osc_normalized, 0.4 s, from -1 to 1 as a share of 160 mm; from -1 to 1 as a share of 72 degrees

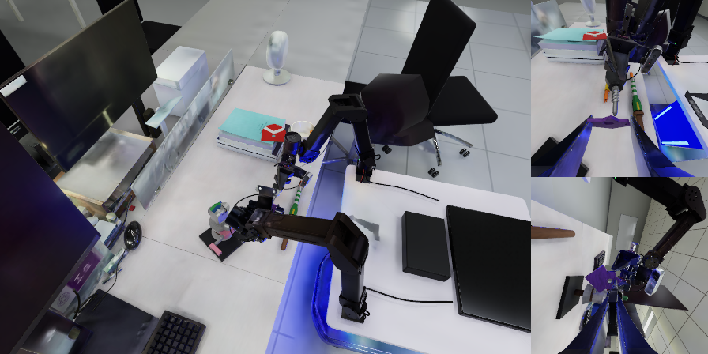R 314 -3 152, 0 100 1, -20 -1 98, 10. L 330 76 151, -4 -87 -50, -100 4 1, 50. Camera 201 627 1023, 16 -60 -79, -97 -26 0

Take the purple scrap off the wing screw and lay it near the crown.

[-0.001, -0.002, -0.001, -0.003, 0.000, 0.002, 1.00, 0.008, 0.003, 0.004, 0.000, -0.004, 0.000, 0.79]
